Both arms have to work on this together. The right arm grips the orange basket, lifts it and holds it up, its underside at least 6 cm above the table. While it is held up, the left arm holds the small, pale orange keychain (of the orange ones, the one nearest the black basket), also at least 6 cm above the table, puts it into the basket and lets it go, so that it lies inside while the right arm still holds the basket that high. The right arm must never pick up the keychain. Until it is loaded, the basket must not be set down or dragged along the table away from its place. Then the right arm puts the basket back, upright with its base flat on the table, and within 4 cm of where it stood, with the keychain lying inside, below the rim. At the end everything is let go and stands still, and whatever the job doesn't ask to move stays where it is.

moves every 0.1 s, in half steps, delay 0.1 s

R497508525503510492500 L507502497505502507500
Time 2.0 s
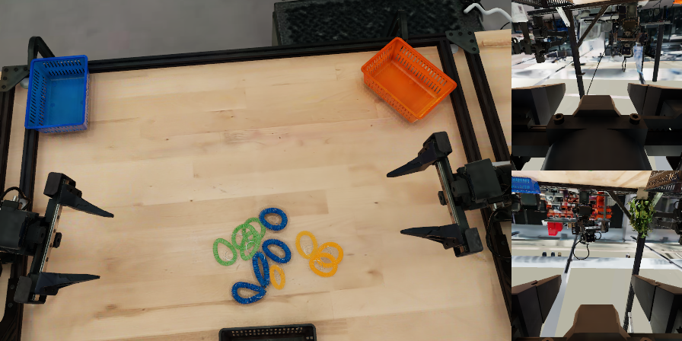C570 R547665295401502487513506401080 L442657276599499486514489598080

R493514548504522483500 L515502494510504513500
R497526585504538471500 L536506492517508526500
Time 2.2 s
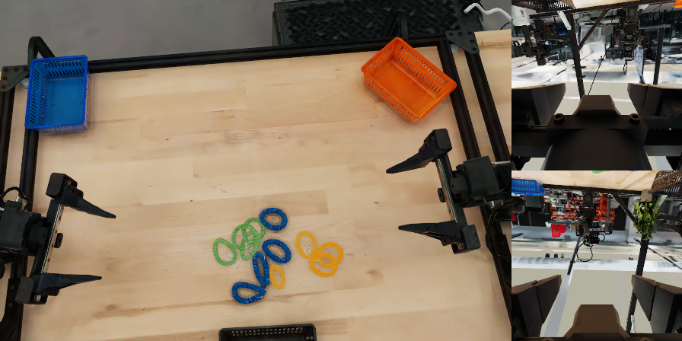C570 R547666298400505492508506401080 L443658276599503485515489598080

R504536608504548460500 L552514490521512537500
R517542620501554454460 L569522490522514541462
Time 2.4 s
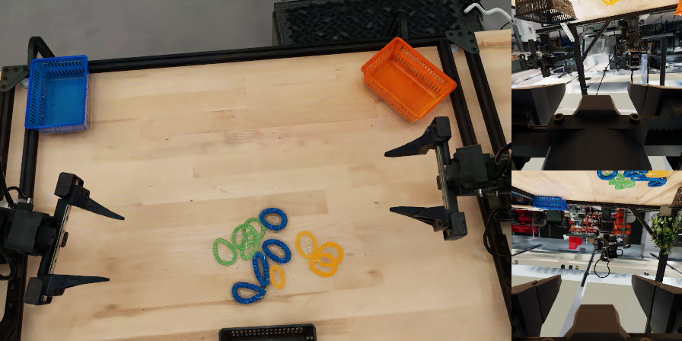C570 R547668307402517507495508400080 L448659275598514483519484597080

R528542614498554456460 L580534490521516543462
R542544608493554455469 L590550493519518542474
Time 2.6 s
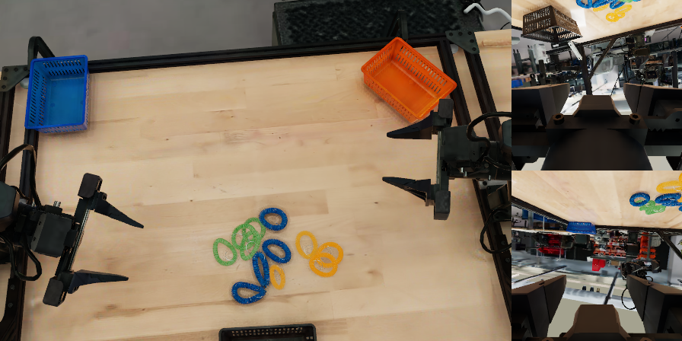C570 R550672319408532524478510403058 L455662274593530480527481594059

R551544602489554457488 L595562495517518543493
R560548592487554456500 L590574495516516541500
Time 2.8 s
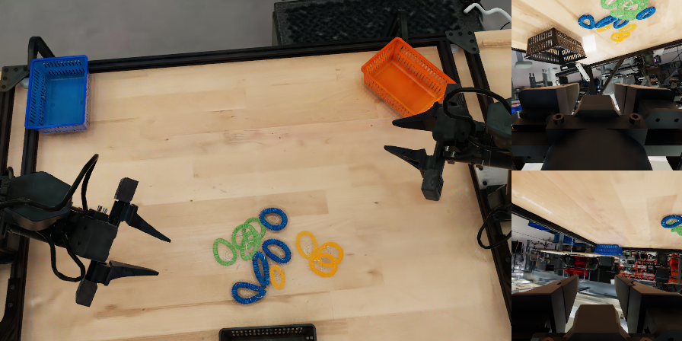C570 R555676329421546540462512409039 L465668273585547477536480591043

R563550585485554456500 L584580495515516539500
R558548570489552461500 L567576495513516534500
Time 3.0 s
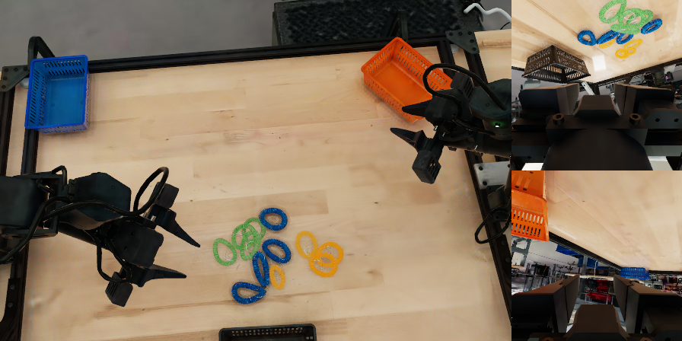C570 R562681337437560550447515416037 L474676273576560475544481588043

R552548557491546465500 L554570496510514531500
R536538537496532474500 L537548496508510520500
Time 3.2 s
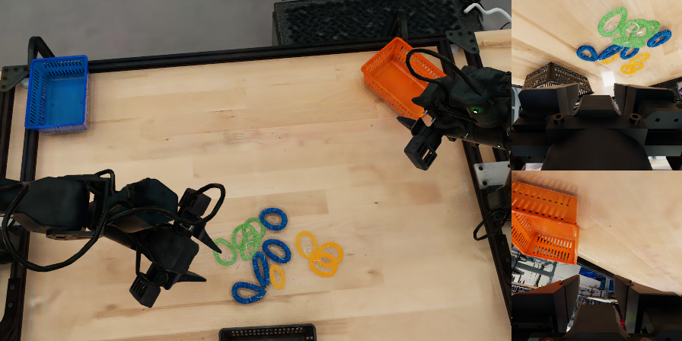C570 R568685344456569557436520426037 L481684272567569474550483585043

R520526522499520481500 L525532497505508513500
R507514508501508491500 L509514496502504506500
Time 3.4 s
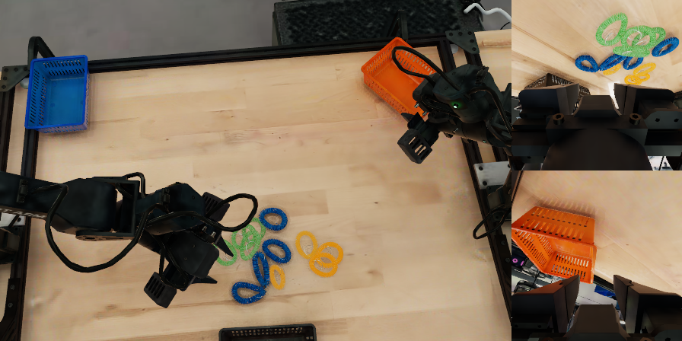C570 R571690346469574560431526432037 L484689272561574474554485583043

R503504503 L504504499
hold
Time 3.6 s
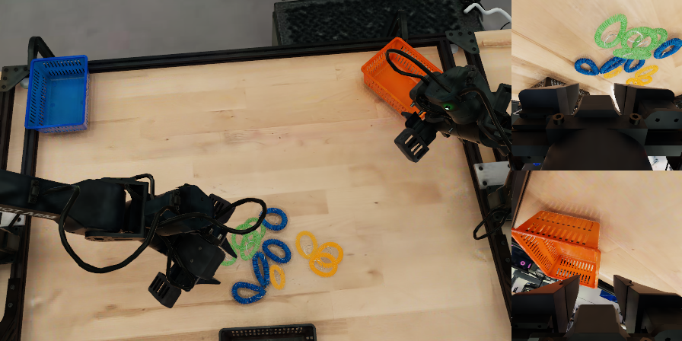C570 R572690347472574561430528434037 L485691272560576473556485582043

hold
hold
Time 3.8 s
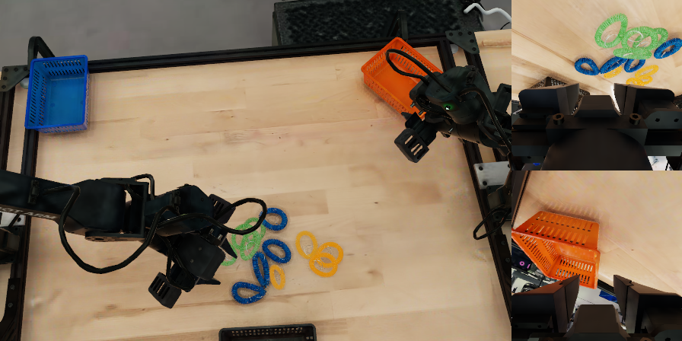C570 R572691347472575561430527434037 L485691271560576473555485582043

hold
R500504504 L525496499503502507500
R499510509 L553494498508504516500
R495518515 L581496492515510528500
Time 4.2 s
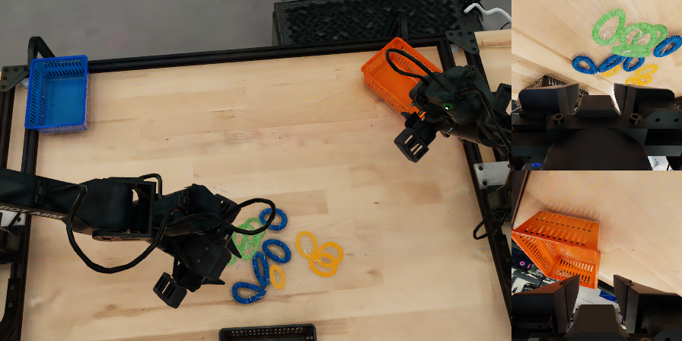C570 R572691347472574561430527434037 L489690271557578474556486581043

R494524517500502500500 L594504489517514538500
R492524518 L580514490518516540500
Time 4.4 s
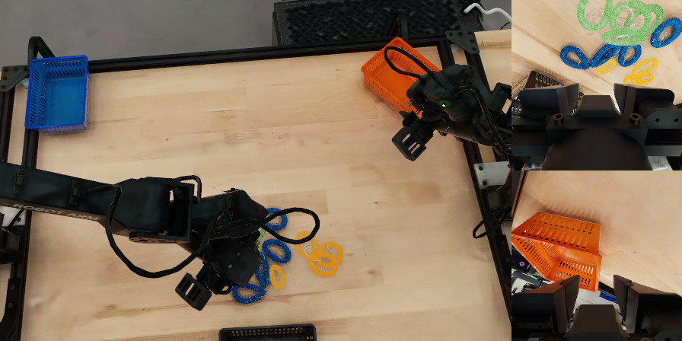C570 R571693349472574561430527434037 L498691270547585476561488578043

R492522518 L558524490516516536500
R493520516 L535536491515514533500
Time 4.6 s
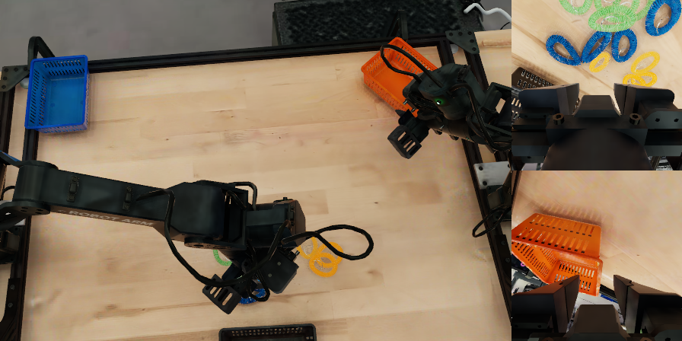C570 R571695351473574561429528435037 L505693269533592479566493574043

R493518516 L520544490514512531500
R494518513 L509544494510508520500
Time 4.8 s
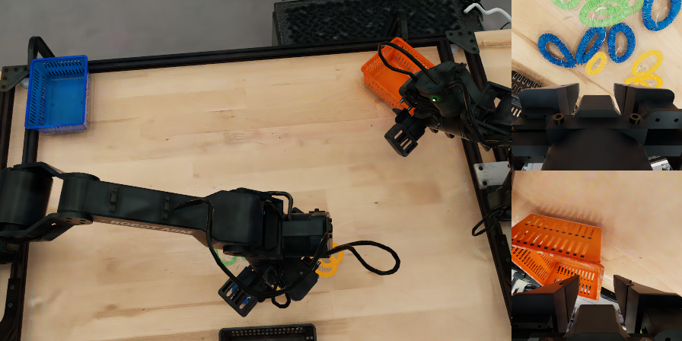C570 R570697352473574561429527435037 L509697268521596483570497571043

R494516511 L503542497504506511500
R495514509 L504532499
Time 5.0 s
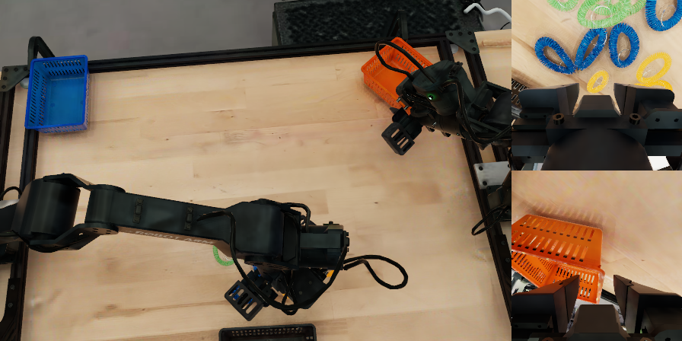C570 R569699354473574561429527435037 L509702267515598485573500569043

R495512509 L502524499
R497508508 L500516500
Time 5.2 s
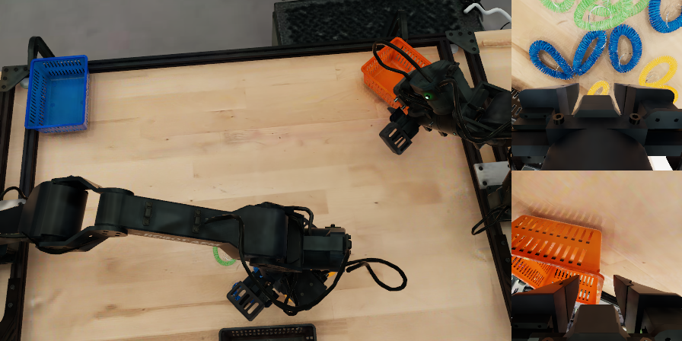C570 R569700355473574561429527435037 L509705267513598485573500568043

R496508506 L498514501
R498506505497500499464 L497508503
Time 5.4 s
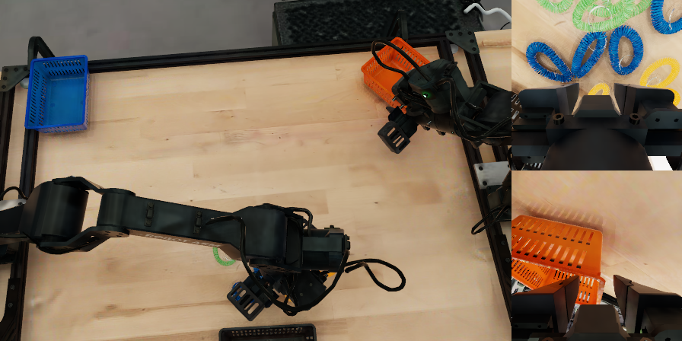C570 R568701355473574561429527435037 L509707267514598485573500568043

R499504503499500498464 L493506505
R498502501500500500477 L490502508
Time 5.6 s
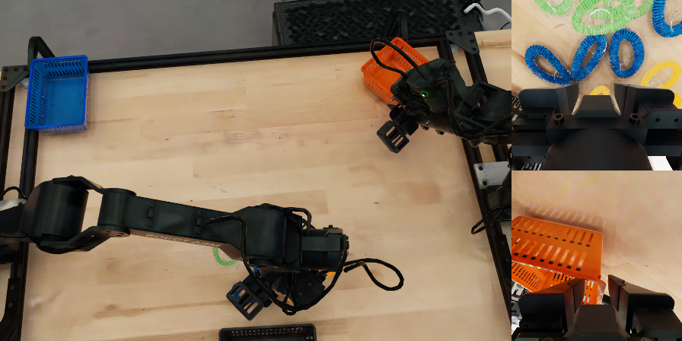C570 R568702356473575560429527435014 L509708268513598485573500568043

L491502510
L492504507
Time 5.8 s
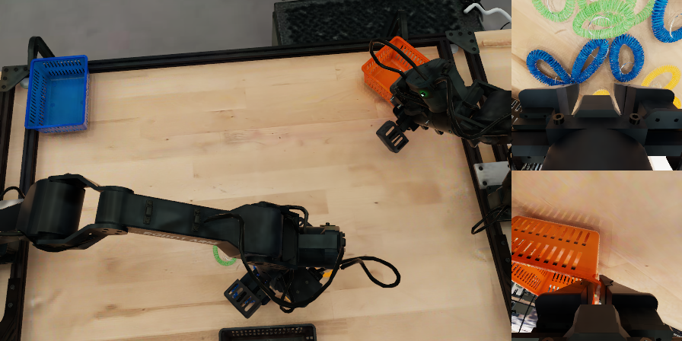C570 R568702356473575561429527435004 L508708269513598485573500568043

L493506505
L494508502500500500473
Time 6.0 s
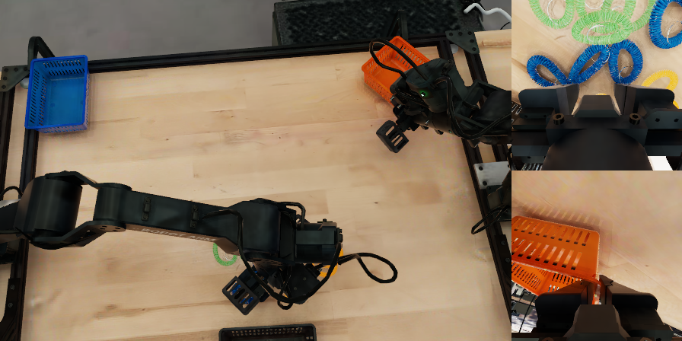C570 R568702356473575561429527435003 L507708270514598485573500568043

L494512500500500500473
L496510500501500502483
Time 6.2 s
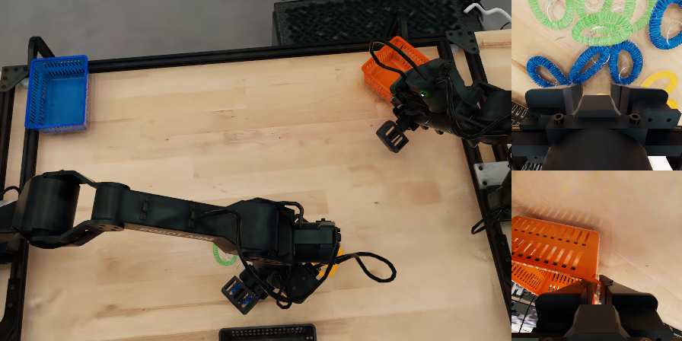C570 R568702356473575561429527435003 L507708270515598485573499568026

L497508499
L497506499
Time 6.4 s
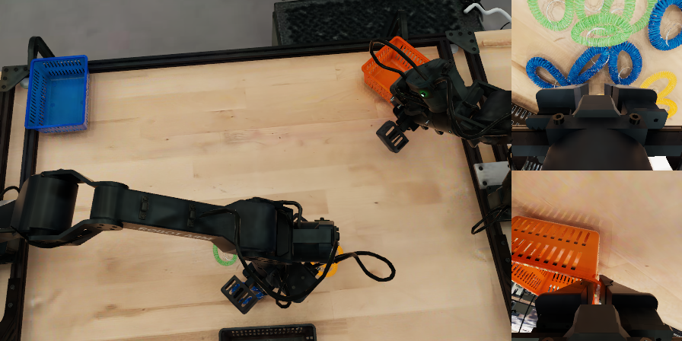C570 R568702356473575561429528435003 L507708270515598485573499568017

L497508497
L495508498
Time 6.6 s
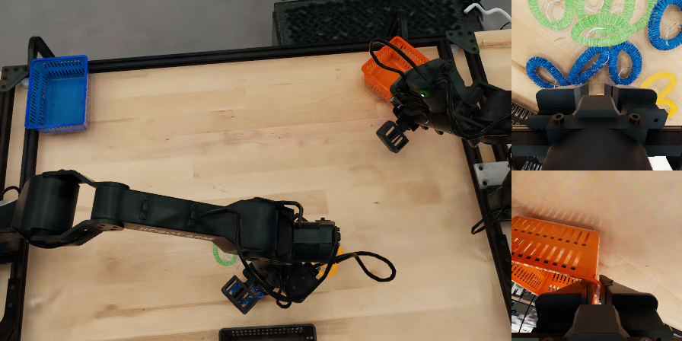C570 R568702356473575561429528435003 L507708270515598486573499568017

L496508500
L497506499
L496508500
L497506497
L496506500
L497508499
L496508500
L499486496496508500513
L502468495492516497513
